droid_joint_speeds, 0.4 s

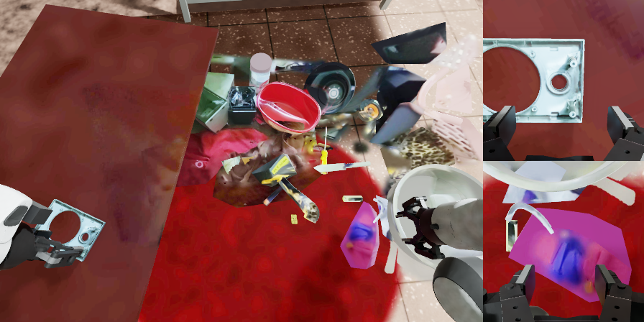R joints -2 -26 3 -152 -3 126 49, 382 -253 257, 1 -6 -100, -100 2 -1, 50. L joints 25 -9 10 -120 2 111 17, 413 550 359, 0 0 -100, -46 -89 0, 74. Camera 393 170 873, 32 -3 -95, -8 -100 0

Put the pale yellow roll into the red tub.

[-0.10, 0.95, 0.17, 0.32, -0.42, 0.54, 0.53, 0.41, 0.05, -0.15, 0.06, 0.16, 0.04, -0.30, 0.10, 0.13]
